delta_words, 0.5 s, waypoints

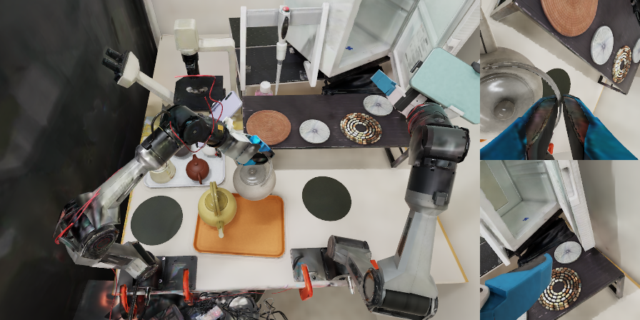R 380 466 506, 33 39 86, 84 28 -46, 110. L 69 631 423, 55 77 33, 65 -64 41, 5. Camera 905, -1 84 54, 100 1 0

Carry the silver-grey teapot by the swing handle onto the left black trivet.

R right 0 close 1 L left 146 up 40 away 94 tipaway 2 ccw 28 tipright 2 close 5
